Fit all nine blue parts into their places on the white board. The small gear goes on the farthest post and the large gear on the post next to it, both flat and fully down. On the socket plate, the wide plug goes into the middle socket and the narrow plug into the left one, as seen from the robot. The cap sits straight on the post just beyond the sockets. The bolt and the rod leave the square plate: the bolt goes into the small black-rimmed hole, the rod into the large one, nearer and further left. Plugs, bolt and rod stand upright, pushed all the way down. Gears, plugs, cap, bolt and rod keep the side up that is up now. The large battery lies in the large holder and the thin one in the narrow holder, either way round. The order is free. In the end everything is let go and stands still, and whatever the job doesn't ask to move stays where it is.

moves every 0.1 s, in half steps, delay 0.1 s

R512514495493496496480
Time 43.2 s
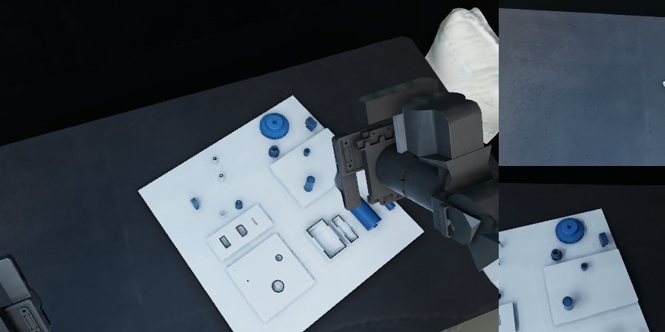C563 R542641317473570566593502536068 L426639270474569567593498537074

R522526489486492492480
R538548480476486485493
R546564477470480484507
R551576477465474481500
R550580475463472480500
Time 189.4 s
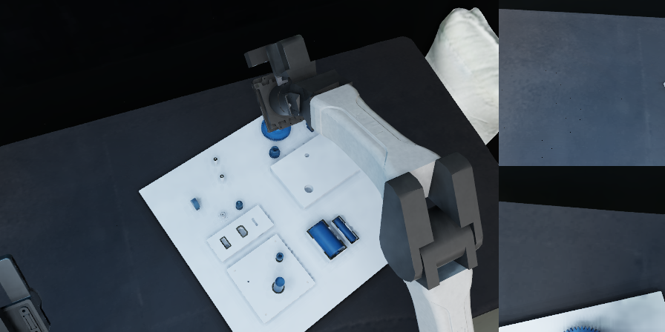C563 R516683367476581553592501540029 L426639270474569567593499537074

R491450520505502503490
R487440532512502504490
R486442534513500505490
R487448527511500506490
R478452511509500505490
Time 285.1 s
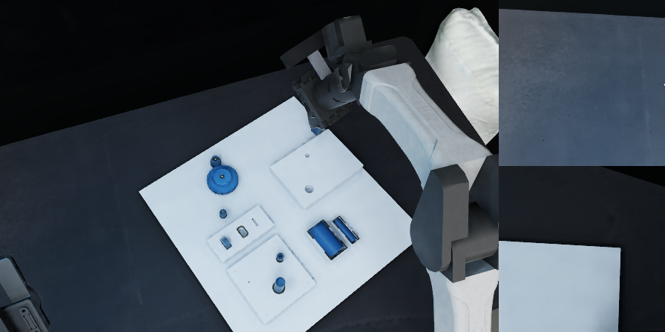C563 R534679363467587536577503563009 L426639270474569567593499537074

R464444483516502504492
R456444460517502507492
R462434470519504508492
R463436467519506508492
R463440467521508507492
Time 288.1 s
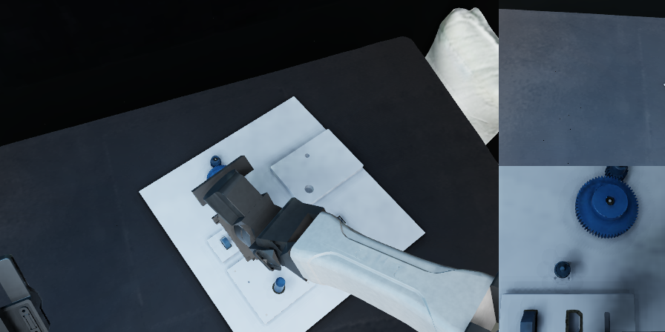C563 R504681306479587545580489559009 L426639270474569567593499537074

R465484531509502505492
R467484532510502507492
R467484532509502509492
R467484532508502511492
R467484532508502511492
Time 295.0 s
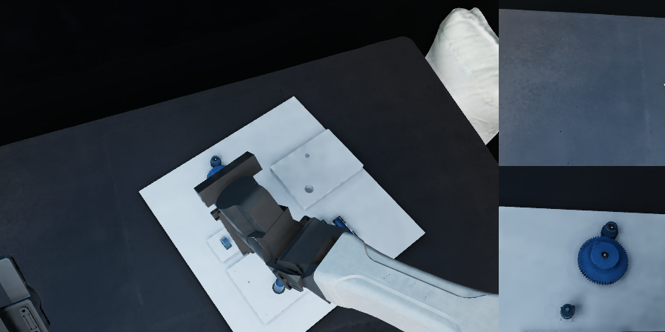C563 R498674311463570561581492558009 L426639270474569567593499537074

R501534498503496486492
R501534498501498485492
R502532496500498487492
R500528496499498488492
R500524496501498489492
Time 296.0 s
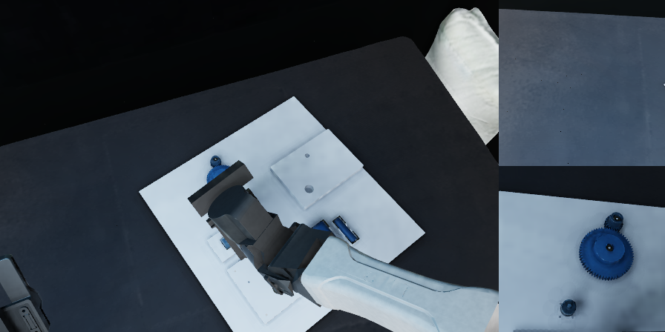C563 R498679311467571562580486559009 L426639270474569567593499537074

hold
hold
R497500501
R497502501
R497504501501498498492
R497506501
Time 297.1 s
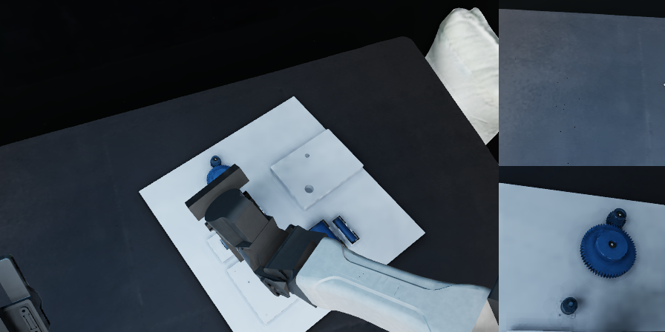C563 R498681311468572562579483560009 L426639270474569567593499537074

R499506502
R499506502
R500506500
R500504500
R500504500
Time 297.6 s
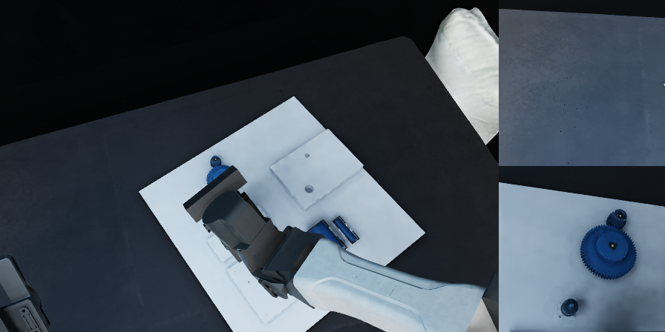C563 R498681311469571563578482559009 L426639270474569567593499537074

R500504500
R500506500
R503504499
R503504499
R503504499
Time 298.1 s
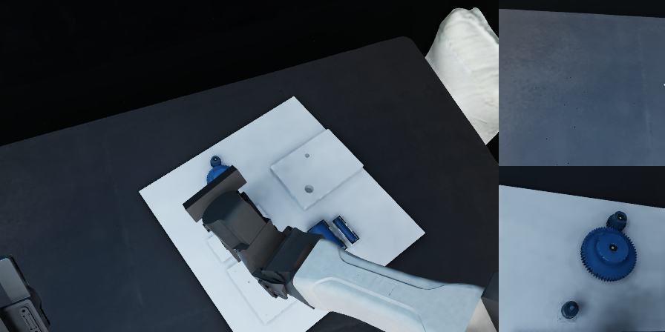C563 R498681311468570564579482559009 L426639270474569567593499537074

R503504499
R503504499
R503504499
R503504499
R502506496
R502506496
R500506496496500498492
R500506496
R500506496
R500506496
R500506496
R500506496
R499506497
R499506497
R499504497
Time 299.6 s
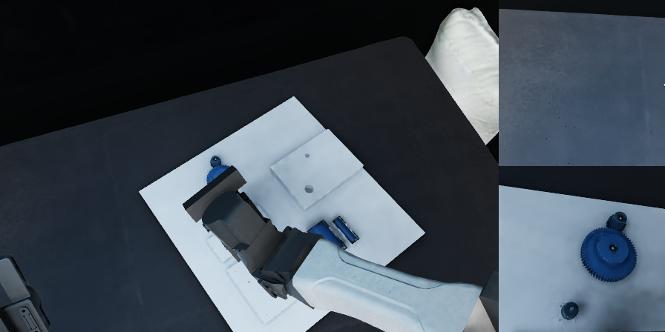C563 R498681311469571563579482559009 L426639270474569567593499537074

R499504497
R499504497
R499504497
R499504497
R499504497
R499504497
R501504498
R501504498
R499504497
R498504499
R496504498
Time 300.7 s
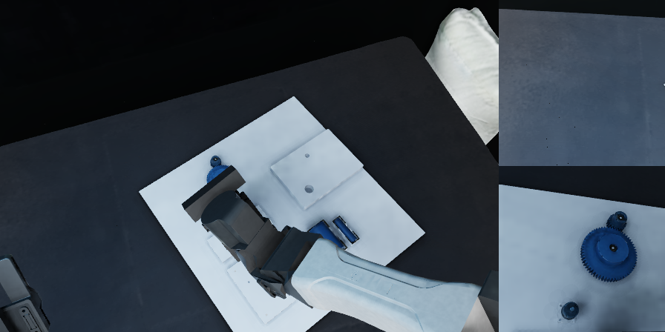C563 R498681311469571563579481559009 L426639270474569567593499537074

R496504498
R496504500
R494504499
R494504499
R493502501498500504492
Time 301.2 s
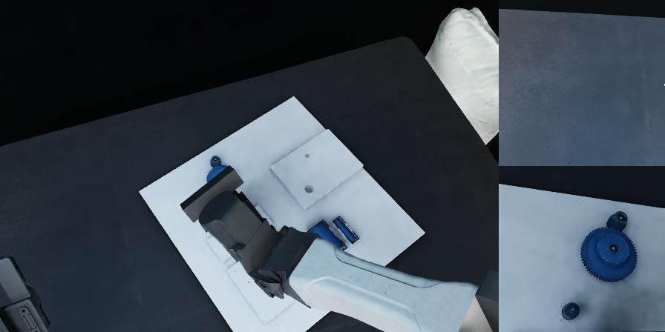C563 R497681311470571564578481559009 L426639270474569567593499537074

R495504502
R496504503
R498506504497500505492
R496506503496500507492
R497506501496500507492
R497504501497500505492
R496494500499498506492
R496494500499498506492
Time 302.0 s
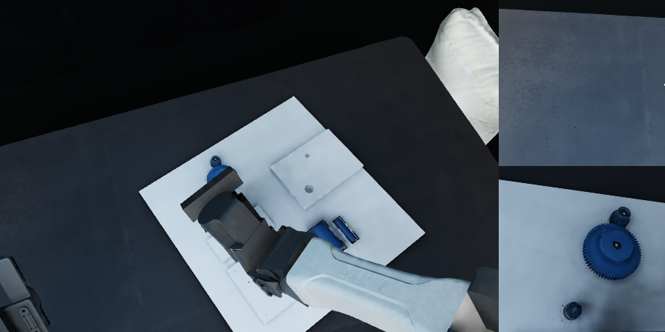C563 R497683311470572563579482559009 L426639270474569567593499537074

R496494500
R496494500
R496494500
R496494500
R496494500
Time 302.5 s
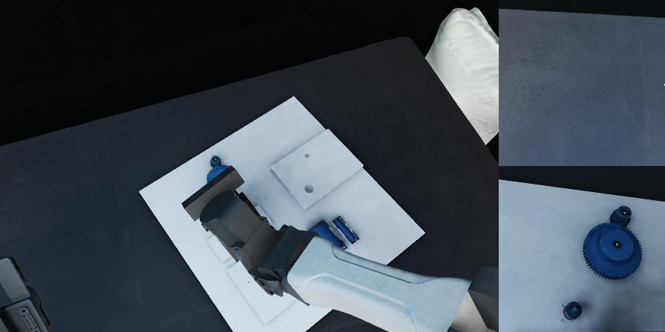C563 R497683311469572562579483559009 L426639270474569567593499537074

R496492500
R496492500
R497492501
R497492501
R499492502
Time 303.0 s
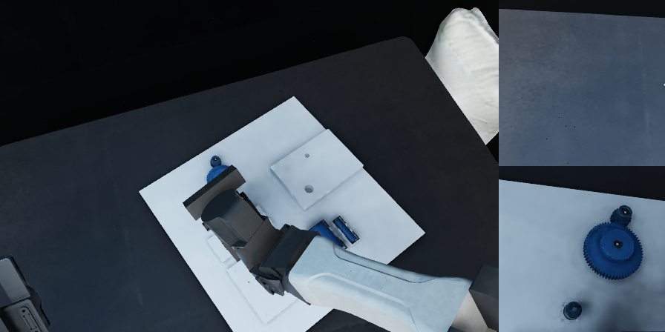C563 R497683311468572561579484559009 L426639270474569567593499537074

R499492502
R499492502
R499496502503500504492
R499496502501502507492
R499498502500502509492
R499498502499502511492
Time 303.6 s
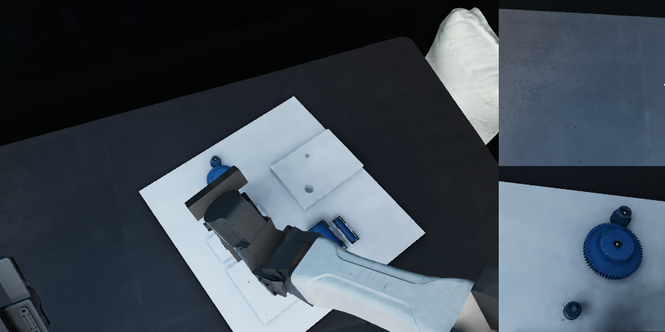C563 R497683311467571562579486559009 L426639270474569567593499537074

R501498503498502512492
R501500503498502512492
R500500500498502512492
R498500499499502511492
R498500499498502508492
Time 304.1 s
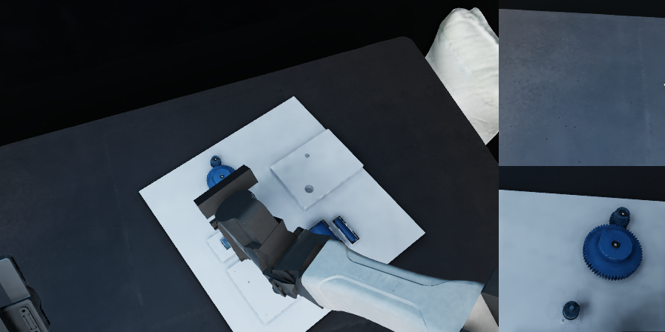C563 R498683311461569562581493559009 L426639270474569567593499537074

R500500500498502508492
R502500501500502509492
R502502501500502509492
R502502501500502509492
R502502501499502506492
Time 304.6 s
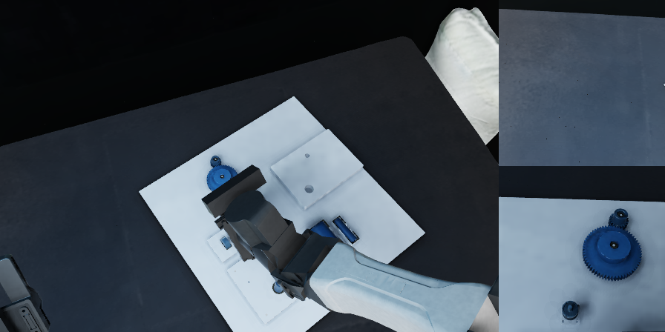C563 R498683311457566562581497559009 L426639270474569567593499537074

R502502501499502506492
R502502501499502506492
hold
hold
hold
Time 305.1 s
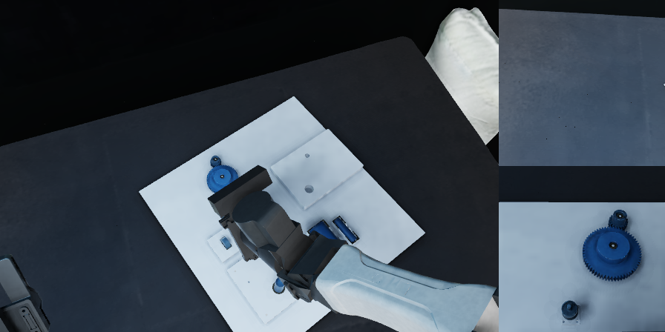C563 R498683311455565562581501559009 L426639270474569567593499537074

hold
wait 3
R499502502500500500520
R499502502500500500520
R500502500500500500517
R502498505
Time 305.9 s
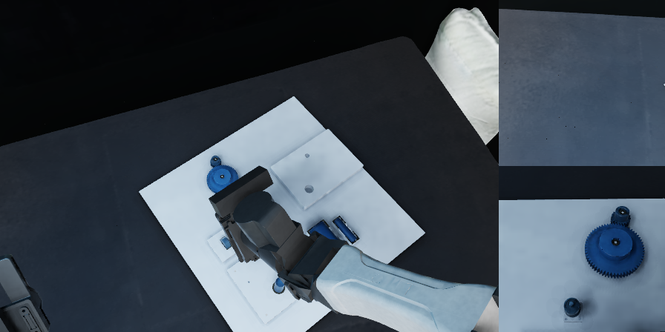C563 R498684310454565560581503559028 L426639270474569567593499537074

R502498508
R502498508
R501498507
R502498505
R502498505
R502498505
R500498504
R500498504
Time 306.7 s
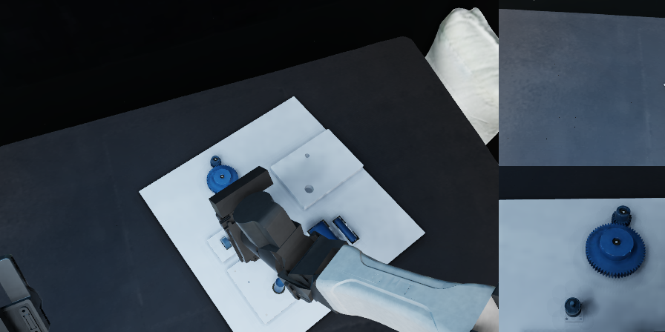C563 R498684311454565560581502559028 L426639270474569567593499537074

R500496504
R498496504
R499496502
R497496501
R497496501
R497496501
R499496502
R499496502
R500478496
R503460490
R507424488
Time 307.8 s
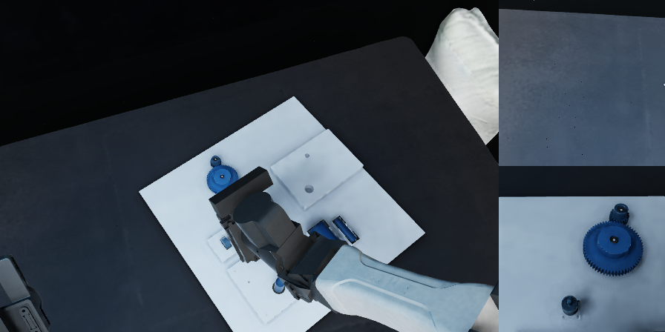C563 R499685310456568560581501558028 L426639270474569567593499537074

R505388487506500506500
R510364482511500513500
R521360473513498514500
R539388462509498512500
R545412458507496508500
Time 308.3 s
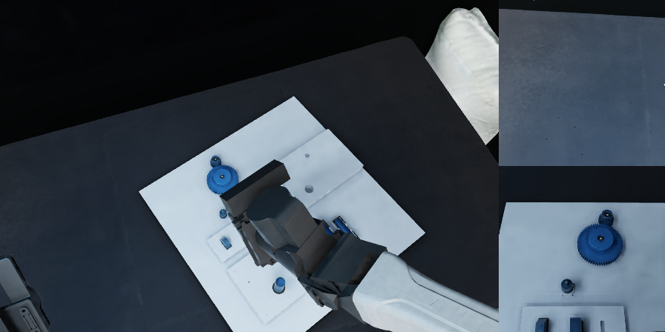C563 R506666304457567560581500558028 L426639270474569567593499537074

R549432456505496507500
R554446450503496504500
R557456445501494503500
R560466444
R560470444
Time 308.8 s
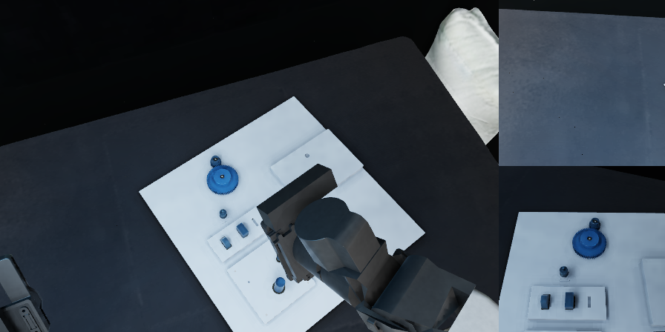C563 R516652295454564562580500560028 L426639270474569567593499537074

R562470445499494502500
R562470445499494502500
R561468446499494502500
R556466446498494504500
R553458449500494504500
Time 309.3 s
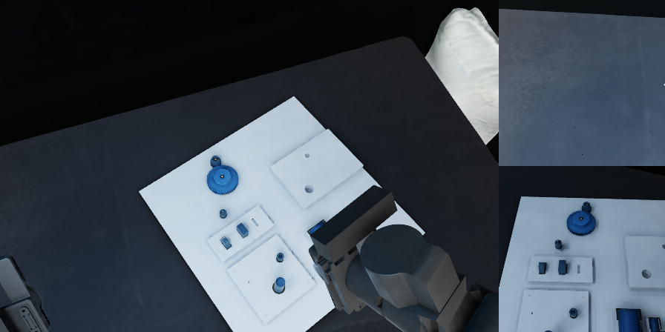C563 R530646284455566560580499561028 L426639270474569567593499537074

R545448454503494506500
R537444461504494509500
R531450469504494509500
R524462472503494506500
R519468474503494506500
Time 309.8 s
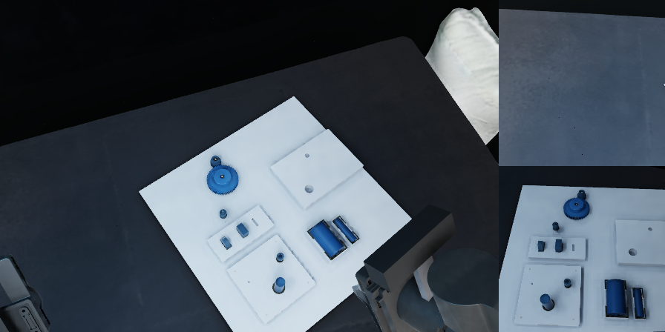C563 R539639276454566559579500562028 L426639270474569567593499537074

R512474482502494505500
R510474485503496506500
R509476484503496506500
R510478482502496505500
R511476483502496505500
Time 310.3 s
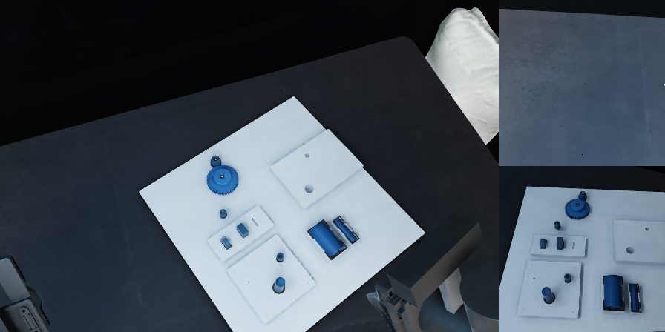C563 R542637273452565560578500562028 L426639270474569567593499537074

R511476483502496505500
R511476483502496505500
R506480485503496506500
R501484489503496506500
R500486491502496505500
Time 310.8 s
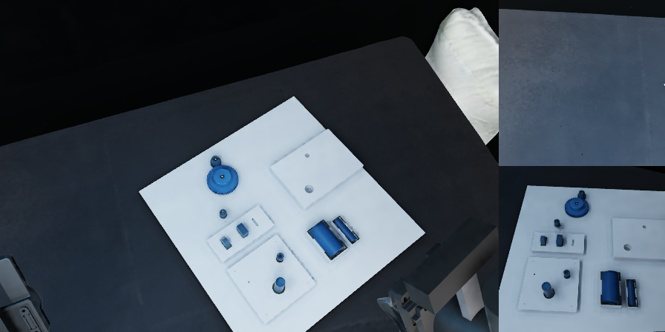C563 R544635272452564560578500563028 L426639270474569567593499537074

R500488491
R500488491
R500488491
R499488493
R500492496
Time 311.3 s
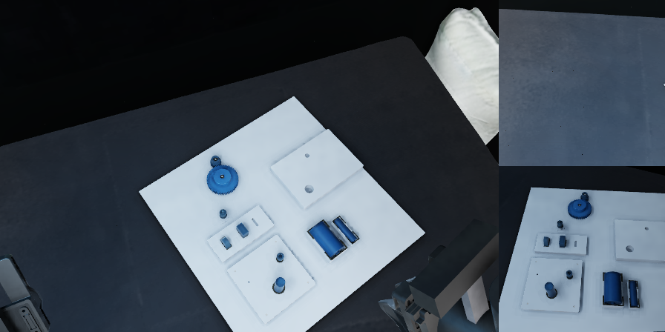C563 R544634271450563559577501564028 L426639270474569567593499537074

hold
hold
hold
hold
hold
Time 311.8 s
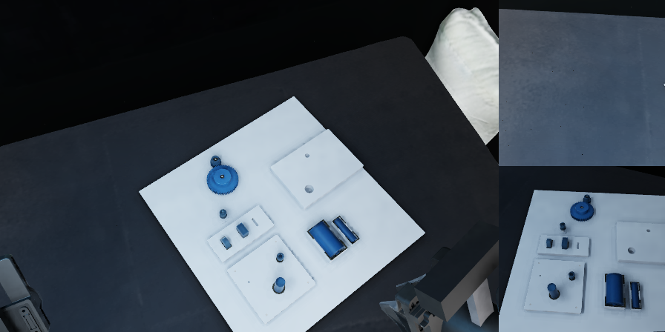C563 R544633271449563559577502564028 L426639270474569567593499537074

hold
hold
hold
hold
hold
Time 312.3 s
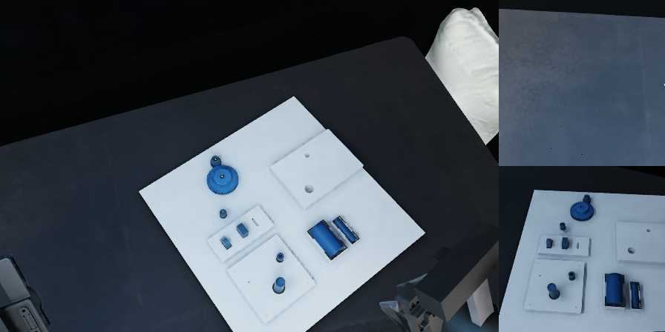C563 R544633271449563559577502564028 L426639270474569567593499537074

hold
hold
hold
hold
hold
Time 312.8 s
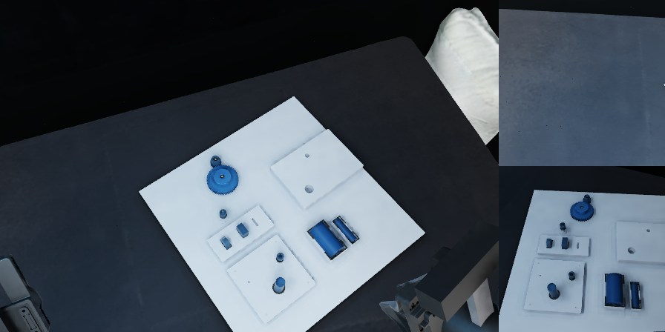C563 R544633271449563559577502564028 L426639270474569567593499537074

done
